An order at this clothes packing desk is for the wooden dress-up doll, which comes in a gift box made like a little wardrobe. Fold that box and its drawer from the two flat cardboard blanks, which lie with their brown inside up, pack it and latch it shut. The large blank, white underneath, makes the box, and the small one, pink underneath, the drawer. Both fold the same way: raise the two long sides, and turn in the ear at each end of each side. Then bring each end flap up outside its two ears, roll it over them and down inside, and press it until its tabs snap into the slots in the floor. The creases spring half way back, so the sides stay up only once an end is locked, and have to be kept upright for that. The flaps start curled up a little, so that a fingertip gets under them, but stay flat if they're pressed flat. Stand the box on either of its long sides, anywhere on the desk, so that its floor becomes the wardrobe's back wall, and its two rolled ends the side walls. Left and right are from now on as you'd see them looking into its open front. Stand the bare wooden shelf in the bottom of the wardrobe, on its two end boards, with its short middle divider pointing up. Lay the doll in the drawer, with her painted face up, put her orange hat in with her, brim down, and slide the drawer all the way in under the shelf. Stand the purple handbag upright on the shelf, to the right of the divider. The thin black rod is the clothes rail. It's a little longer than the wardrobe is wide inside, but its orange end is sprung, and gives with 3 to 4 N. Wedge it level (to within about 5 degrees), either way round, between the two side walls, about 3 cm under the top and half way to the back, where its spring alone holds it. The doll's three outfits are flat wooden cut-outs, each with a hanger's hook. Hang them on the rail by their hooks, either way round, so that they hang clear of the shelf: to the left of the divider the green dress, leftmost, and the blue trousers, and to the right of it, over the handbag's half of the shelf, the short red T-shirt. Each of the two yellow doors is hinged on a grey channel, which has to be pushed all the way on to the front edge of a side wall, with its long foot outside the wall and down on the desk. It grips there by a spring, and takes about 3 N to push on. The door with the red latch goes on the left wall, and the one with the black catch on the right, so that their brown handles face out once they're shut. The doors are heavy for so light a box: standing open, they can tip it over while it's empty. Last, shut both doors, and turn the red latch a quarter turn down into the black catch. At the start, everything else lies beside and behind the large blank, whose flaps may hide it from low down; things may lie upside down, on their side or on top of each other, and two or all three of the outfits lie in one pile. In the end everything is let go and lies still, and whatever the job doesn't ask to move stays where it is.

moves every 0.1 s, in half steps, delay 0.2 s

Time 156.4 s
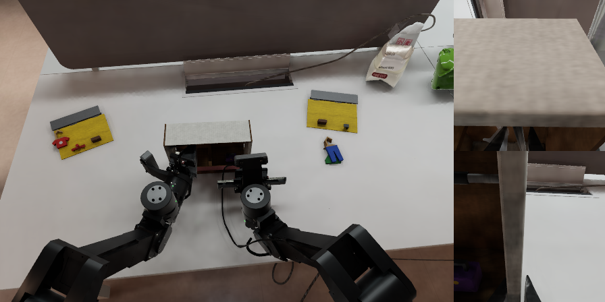C560 R511677349492525596600499509011 L480657350532503595501400503016

R519462439502494502505 L471490433
R552460480500490502505 L470492429
R585474513494490500509 L482492456
R593488522490486497507 L493492485
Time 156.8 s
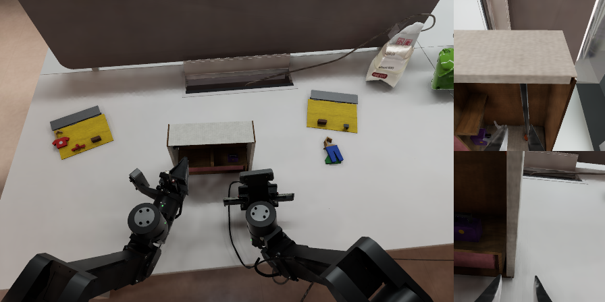C560 R518678338494531595600494508025 L474658337532504595501400504016

R587490521488482497511 L498496498
R586490523488482499508
R584490523490482501510
R586492523490480503507
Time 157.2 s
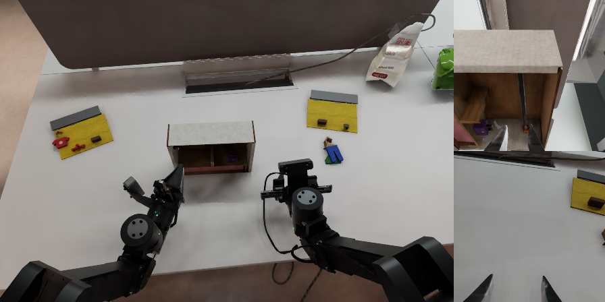C560 R542680342494541591599492510038 L473657333532503595501400503016

R586490523490480505510
R586486527491480507507
R584484529495482508510
R586486529495482510507
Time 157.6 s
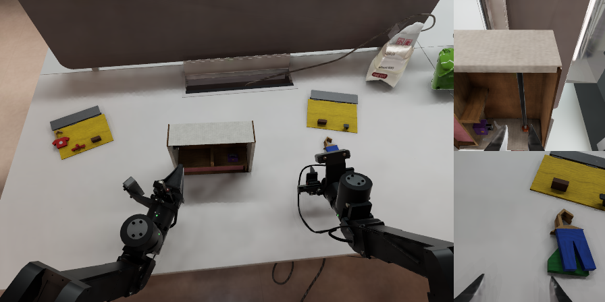C560 R564683345490552585599495515050 L473657333532503595501400503016

R541488519499484508500
R497488508504486504500
R467482507508486503500
R473480510508488503500
